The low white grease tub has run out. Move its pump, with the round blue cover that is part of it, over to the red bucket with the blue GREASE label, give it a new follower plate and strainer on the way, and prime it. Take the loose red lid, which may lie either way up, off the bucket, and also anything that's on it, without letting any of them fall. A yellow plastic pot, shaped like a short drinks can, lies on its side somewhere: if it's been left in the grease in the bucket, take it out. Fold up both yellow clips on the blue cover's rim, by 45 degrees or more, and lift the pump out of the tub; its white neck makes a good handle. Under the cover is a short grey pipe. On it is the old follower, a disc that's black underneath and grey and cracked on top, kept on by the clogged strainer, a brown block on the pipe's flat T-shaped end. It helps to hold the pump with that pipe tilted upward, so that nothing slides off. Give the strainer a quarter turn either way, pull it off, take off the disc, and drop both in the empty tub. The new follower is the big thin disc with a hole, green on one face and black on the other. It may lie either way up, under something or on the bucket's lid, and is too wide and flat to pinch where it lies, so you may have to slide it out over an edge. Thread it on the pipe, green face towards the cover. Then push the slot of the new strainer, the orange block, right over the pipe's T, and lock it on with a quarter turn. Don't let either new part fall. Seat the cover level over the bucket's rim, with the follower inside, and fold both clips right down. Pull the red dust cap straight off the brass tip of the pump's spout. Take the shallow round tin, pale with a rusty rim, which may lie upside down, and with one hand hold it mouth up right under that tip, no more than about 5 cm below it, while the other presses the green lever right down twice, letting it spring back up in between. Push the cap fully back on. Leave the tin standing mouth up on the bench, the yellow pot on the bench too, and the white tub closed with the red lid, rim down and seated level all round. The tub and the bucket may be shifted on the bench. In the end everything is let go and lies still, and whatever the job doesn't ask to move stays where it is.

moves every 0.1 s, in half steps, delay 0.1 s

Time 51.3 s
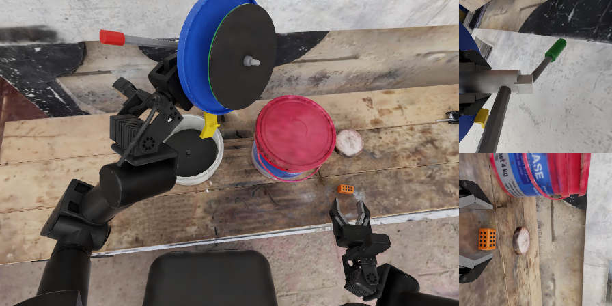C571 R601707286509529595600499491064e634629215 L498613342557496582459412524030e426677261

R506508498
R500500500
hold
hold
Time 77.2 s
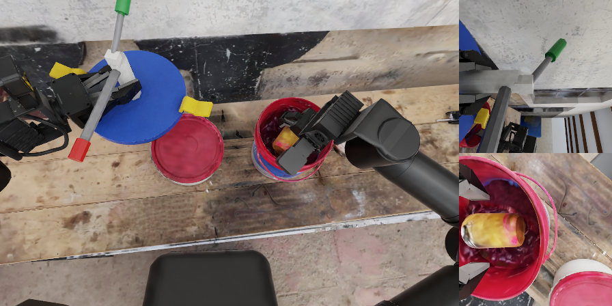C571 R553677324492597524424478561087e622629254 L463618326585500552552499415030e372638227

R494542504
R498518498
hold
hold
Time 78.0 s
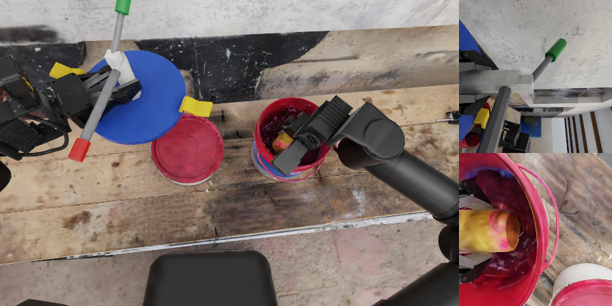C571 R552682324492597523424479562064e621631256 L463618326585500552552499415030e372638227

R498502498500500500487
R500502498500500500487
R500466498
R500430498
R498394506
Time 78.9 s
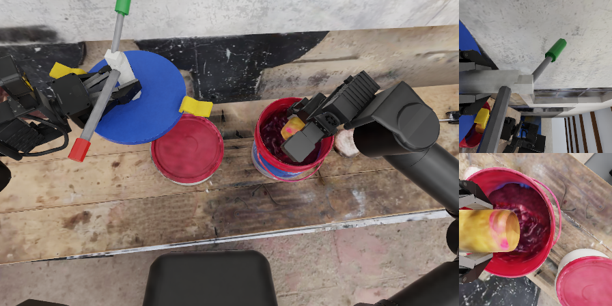C571 R558658328490596527433474569064e622624254 L463618326585500552552499415030e373640229

R611466568516566523490e527484454 L568508503502494496490
R621496563506574522490 L604512497500498496490
R619512560500574522490 L612510500500498496490
R614540546491572519490 L618506495502498496490
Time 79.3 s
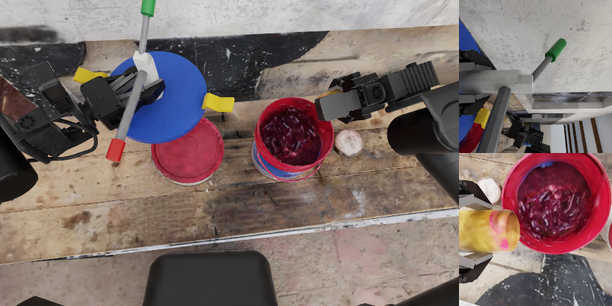C571 R580655341492592538479461590064e626623249 L479621329582499558558498418030e379648238

R615560536485572517490 L618506495502496496490e572566581
R608578518483568513490 L618506494500496498490e582562580
R603586507481564509490 L620506493500496496490
R602590493480560505490 L620506491502494498490
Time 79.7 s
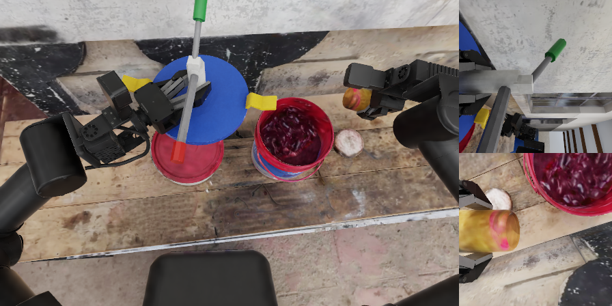C571 R604669346500596529529472592064e625625250 L500623330578497563563498422030e393659253

R603590487482558501490 L620510489500494500490
R607586476484554497490 L620508489500494500490
R606582470484552495490 L618508492500494500490e614530552
R610576462485552491490 L618512490500492500490e619528544
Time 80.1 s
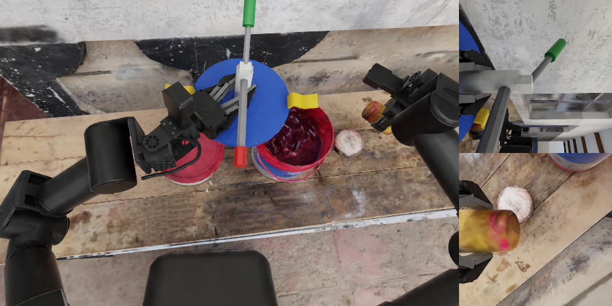C571 R626686342510598516563481575064e623629253 L523625330573497569569498427030e413665265

R611572458487554489490 L617512488498490500490
R607568454487552487490 L619520483498490504490
R601566453485552485490 L617520484500490504490
R562564469489534491490 L601522485500492504490
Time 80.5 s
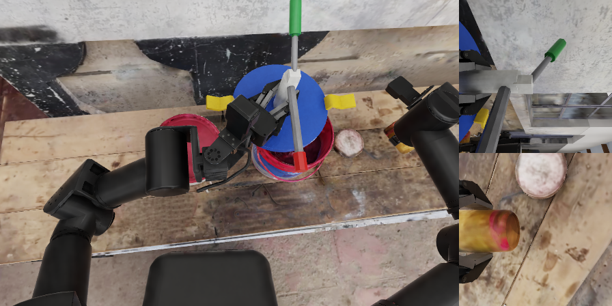C571 R648699333522597500585480548064e620634256 L544629329565499576576499435030e434668271

R527560486496514496490 L585520486500494502490
R504552496 L547508491e529480514
R500546498 L520502493e495472518
R498526500e494502506
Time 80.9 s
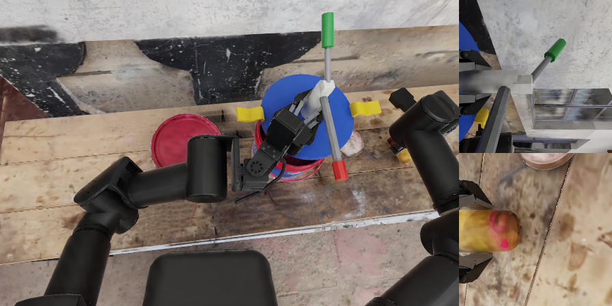C571 R651710331524597497588479544064e617638259 L555631327564499577577498436030e444667273

R498508500e498494504
hold
hold
hold
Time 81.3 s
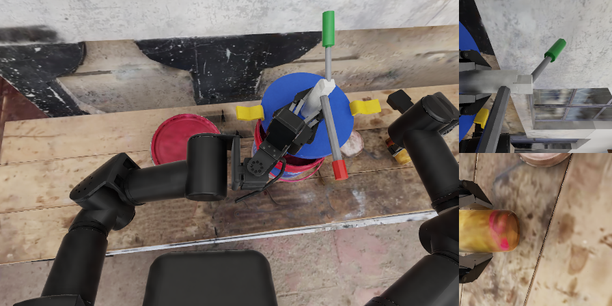C571 R652711331524597497588479543064e617638260 L555631327563499577577499437030e443665274

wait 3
R498502498500500500519
R498502498500500500519
R500500500500500500515
R504498500500502498505
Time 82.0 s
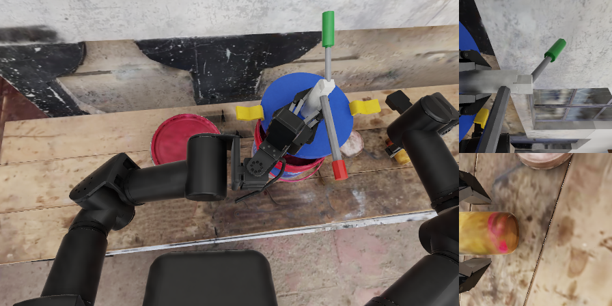C571 R651711331524597497588480544081e617638260 L555631327563499577577499437030e443665274

hold
R500496502
R502496502
R502464504 L502528500
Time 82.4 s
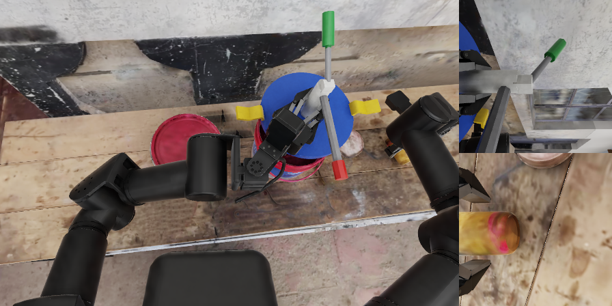C571 R651712330524597496588480543081e617637259 L555631327563499577577499437030e443666274

R502432504 L506554500
R486406503519496513487 L506580500
R466396498534492526487 L502584500e481522483
R451398493547492535469 L500582500e479520483
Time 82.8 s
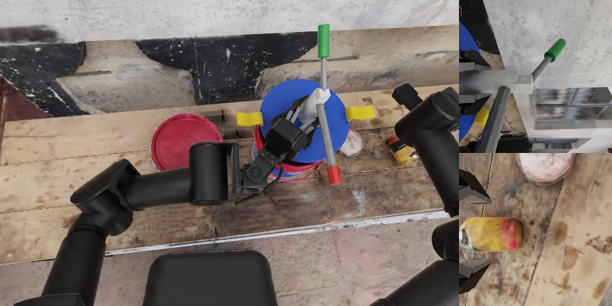C571 R646697330514599507588484544071e623632251 L556642327563498577577499437030e441670271

R433412491553492540475 L500578500
R425414483551500536464 L500558500
R422410482546508531476 L500544500
R413408484542510527470 L500530500
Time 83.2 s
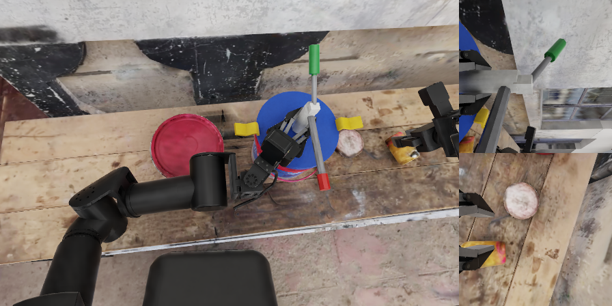C571 R629681329488591540591494542031e632625230 L556653327563498577577500437030e438673268

R413406484538514525480e511458409 L502530500
R409412489530514520482 L500520500e494494504
R407422493523512514491 L500512500e495488508
R400436499515510507490 L500512502
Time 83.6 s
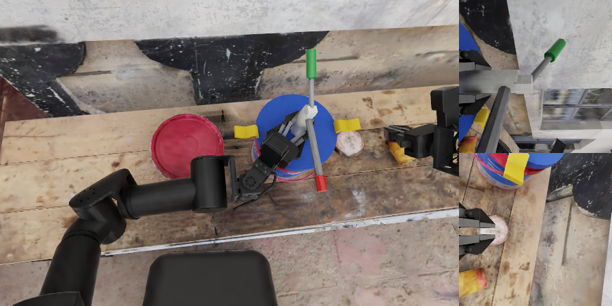C571 R609665326479577560595501532005e634619218 L556655327563498577577499437030e438673268

R398448503508508499495 L500510502
R410460508506504498500 L500510502
R430470507 L500510502
R466482504 L500510502
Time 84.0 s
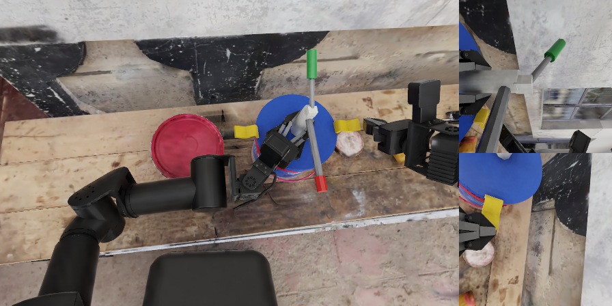C571 R592658327482576563596501527000e634619221 L556655327563498577577499437030e437672269

R490490503 L500510502e496492506
R504494502 L500510502e496492506
R502494502 L500510500
R502494500 L500510500
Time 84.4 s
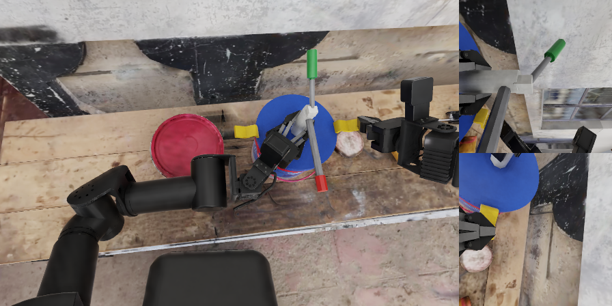C571 R590657327481575563596501528000e634620222 L556656327563498577577499437030e437671269

R502494500 L500510500
R504494502 L500510500
R504494502 L500510500
R504494502 L500508500
R504494502 L500508500
R504494502 L500508500
R504494502 L500508500
R504496500 L500508500
L500508500
L500508500
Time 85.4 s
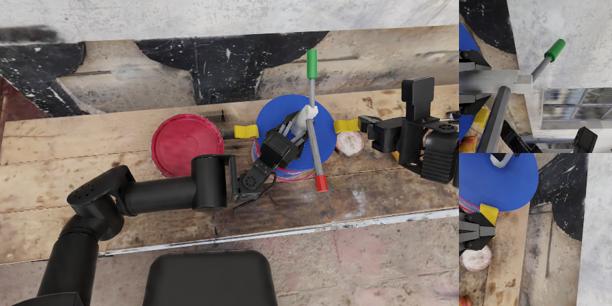C571 R591657327482575564596500527000e634620222 L556656327563498577577499437030e437671269

L500508500
L500508500
L500508500498500502520
L500508500498500502520
L500504500500500502518
L498492502502500498506
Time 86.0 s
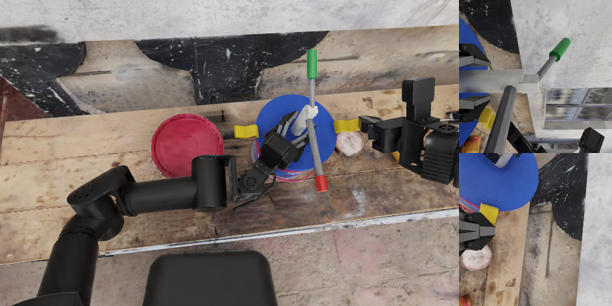C571 R591657327482575564596500527000e634620222 L556658327563500577577500437048e437671269

L498492502
L500492500
L500492500
L500492500
R496520506 L478488474
R493540513 L456482447
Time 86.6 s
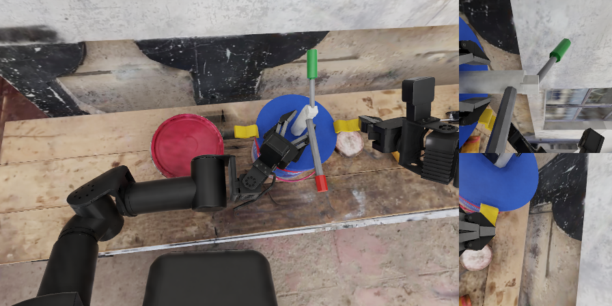C571 R591657328482574565596499527000e634620222 L554657326563500578578499437049e434671269

R496560506 L438482448496506504489
R502564502 L431480463493510511489
R502566498 L396470502482518525464
R496566494 L373470525471528536469
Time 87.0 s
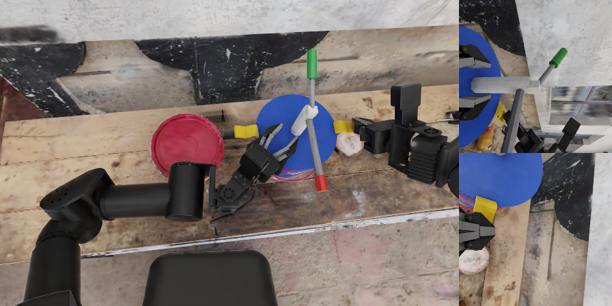C571 R591667330482574565596499527000e634621222 L541659316570517569570499429031e420666267

R483562491 L363468542476522534469e392404498
R475556492 L376486529478518532484e421426488
R483536493 L427516515487508517495
R492518495 L465524517
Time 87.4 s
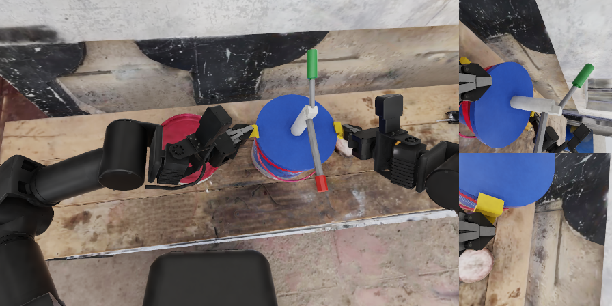C571 R588676330482574565596499527000e634621222 L518659322572542555560500420000e403653266

R514498497496500500514 L492548497
R532484498496500500506 L490554495
R562510500490504501518 L500554496
R582550498484508499514 L510554497
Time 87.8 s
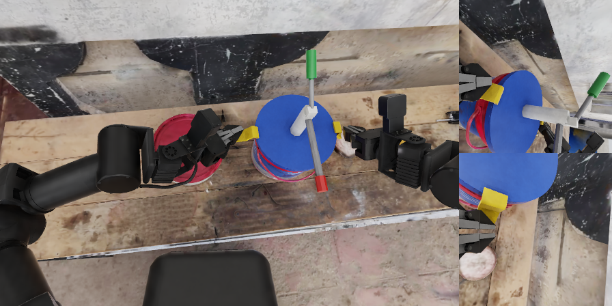C571 R594675329482576562596501527009e634622222 L516669322572542555561500421000e400656263

R579584506478510498529 L522546496
R565596517476510496521 L530540498
R538592547478512496522 L524520498e520526501
R519584569482514495512 L514504495e512516499
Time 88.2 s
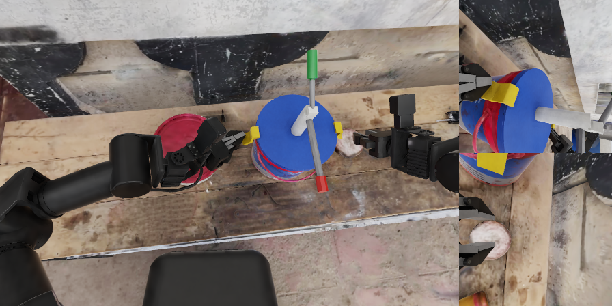C571 R609691333490585551598501519039e632626230 L519677323571542556562501421000e402660262

R501564564488510497511 L511500489
R498546550492506499506 L511500489
R500522526 L511498489
R497508508 L511498489
